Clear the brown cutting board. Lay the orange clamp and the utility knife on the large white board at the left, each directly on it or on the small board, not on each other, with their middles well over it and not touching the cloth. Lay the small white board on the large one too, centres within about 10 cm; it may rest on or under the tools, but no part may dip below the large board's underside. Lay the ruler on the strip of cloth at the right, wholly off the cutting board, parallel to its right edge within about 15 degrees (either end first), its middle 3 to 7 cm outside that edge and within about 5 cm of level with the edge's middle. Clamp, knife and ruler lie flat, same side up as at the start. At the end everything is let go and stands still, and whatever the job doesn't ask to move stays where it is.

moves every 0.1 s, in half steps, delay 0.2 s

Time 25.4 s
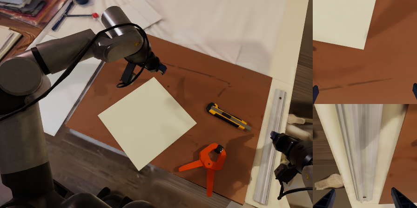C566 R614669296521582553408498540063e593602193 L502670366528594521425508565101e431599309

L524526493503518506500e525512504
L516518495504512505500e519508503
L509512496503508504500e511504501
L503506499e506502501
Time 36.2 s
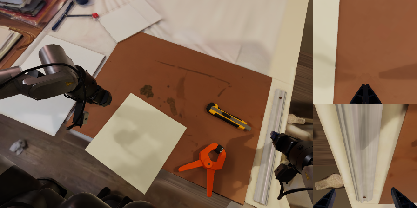C566 R614669296521582553408498540063e593602193 L454680330525597505409522534000e386600285

L439492419479480475500e441528391
L450488419483480473500e452528386
L461484420486482472500e463528383
L471480423488482471500e477528383
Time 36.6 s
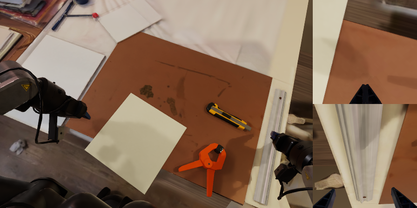C566 R614669296521582553408498540063e593602193 L440678314541591495411541517000e372605264

L481476429491482470500e487526384
L489474435495482470500e498526390
L496472444497484471500e507524397
L499472452500486475500e514520410
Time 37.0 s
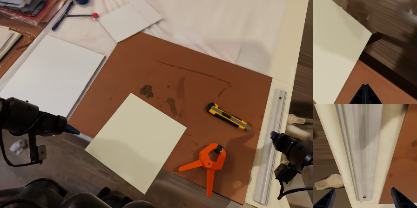C566 R614669296521582553408498540063e593602193 L435673298561579495421561503000e368611240

L501474460502486479500e518518419
L504476468501488480500e521516432
L504478475502492483500e518512449
L503484481504494488500e515508463
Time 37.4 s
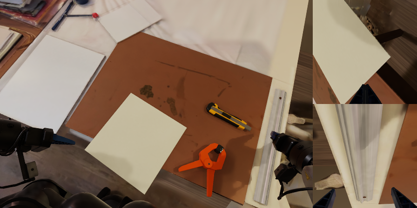C566 R614669296521582553408498540063e593602193 L435667289574567503433574496000e370616222

L501492489501496494500e510504478
L502498496e503500495
hold
hold
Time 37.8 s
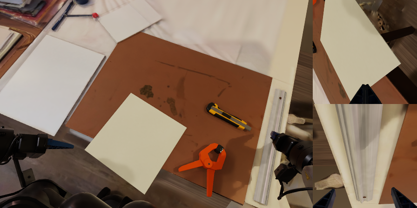C566 R614669296521582553408498540063e593602193 L435664286579561507439579495000e373617215

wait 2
L500502500499500497500e501502498
L500504500501498489500e502510492
L498508504503492477500e507522483
L494512506506486467500e511534474
L493520505507484461500e514544474
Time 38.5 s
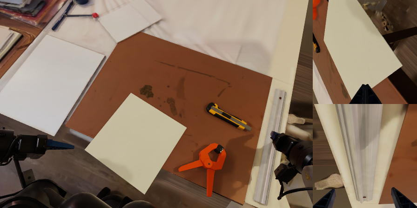C566 R614669296521582553408498540063e593602193 L436665286582556508444583496000e373619214

L493530505508480456500e517550473
L494538503508474456500e521554470
L495546497507472461500e526552469
L500552491507472465500e527550471
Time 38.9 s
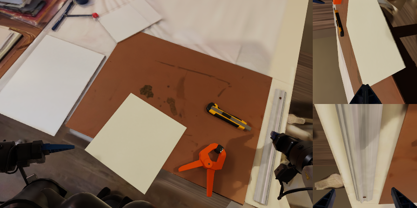C566 R614669296521582553408498540063e593602193 L434670287593530522470595497000e377628208

L506554489505474469500e527546476
L509548487503476474500e524540481
L511538488501482482500e520530484
L508524493498490490500e514518491
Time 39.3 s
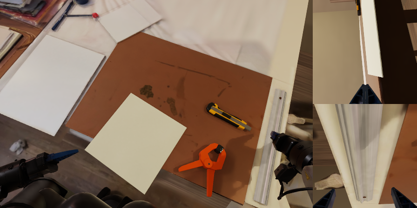C566 R614669296521582553408498540063e593602193 L435680285591506541494600500000e382637203

L503510499500496496500e505508498
hold
hold
hold
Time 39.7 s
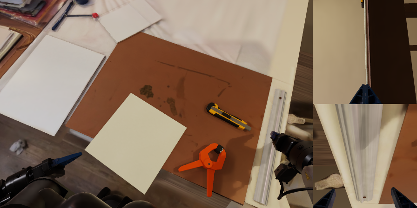C566 R614669296521582553408498540063e593602193 L436684284588500547500600500000e384640201

hold
L507500504500500500532
L514500508500500500532
L512500504500500500521
L512500504
L513500505
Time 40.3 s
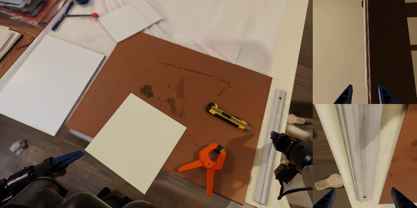C566 R614669296521582553408498540063e593602193 L437684285588500547500600500029e384641201

L515500506
L513500505
L512500504
L510500503
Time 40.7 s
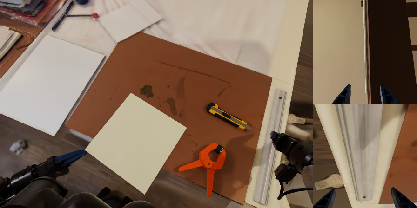C566 R614669296521582553408498540063e593602193 L440684286588500547500600500031e384642201

L510500503
L510500503
L509500505
L509500505
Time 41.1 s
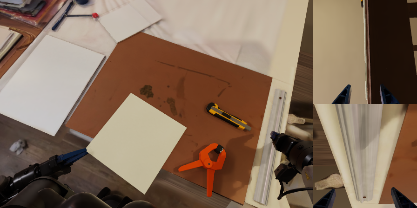C566 R614669296521582553408498540063e593602193 L441684286588500547500600500031e384642201

L506500501
L506500501
L508500502
L510500503
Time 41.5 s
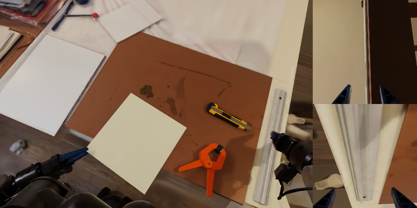C566 R614669296521582553408498540063e593602193 L442684287588500547500600500031e384643202

L510500503
L508500502
L508500502
L509500505
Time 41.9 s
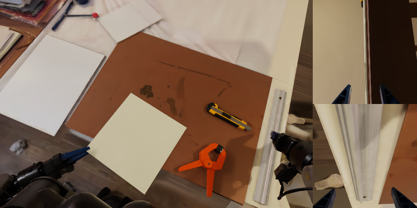C566 R614669296521582553408498540063e593602193 L444684288588500547500600500031e384643202

L507500504
hold
hold
hold
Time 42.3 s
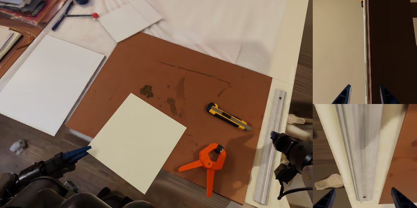C566 R614669296521582553408498540063e593602193 L445684289588500547500600500031e384643202

hold
L501500498500500500469
L501500498500500500469
L500500500500500500484
hold
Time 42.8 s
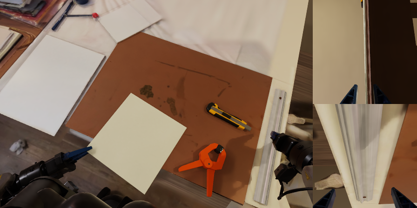C566 R614669296521582553408498540063e593602193 L445684289588500547500600500009e384643202

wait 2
L498488495501500498499
L496478491500500496499
L492472489501500494499
L492472489503500495499
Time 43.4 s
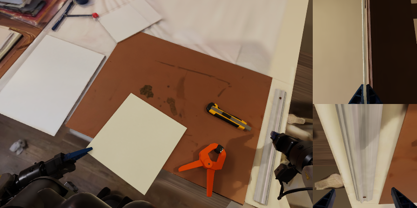C566 R614669296521582553408498540063e593602193 L445683288588499547501600500002e384643202

L495472488503500495499
L494474490501500494499
L492476489
L493474487500498496499
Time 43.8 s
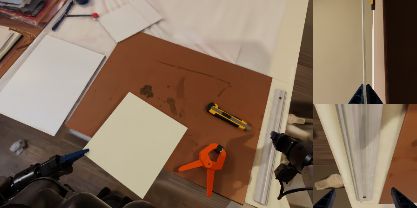C566 R614669296521582553408498540063e593602193 L444677285588495546505600501002e385640199

L494472486501498494499
L492474485503500495499
L492480489
L496490495
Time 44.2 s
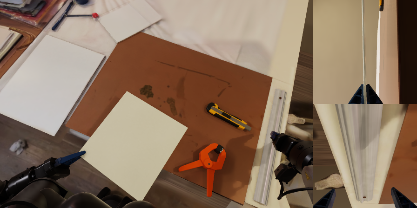C566 R614669296521582553408498540063e593602193 L443672282588491547509600502002e386637197

L498494499
L500496500
hold
hold
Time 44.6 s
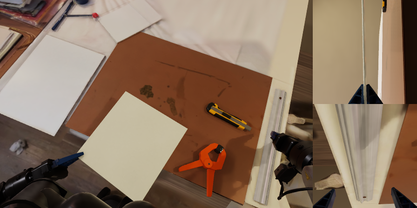C566 R614669296521582553408498540063e593602193 L442671281588491546509600502002e387636196

hold
L485502510499494497499e500504500
L444514536496482498499e497508505
L391530564496466500499e492514511
L342536583495452502499e488518518
L303534587496444503499e486520522
L281524578501440503499e486522526
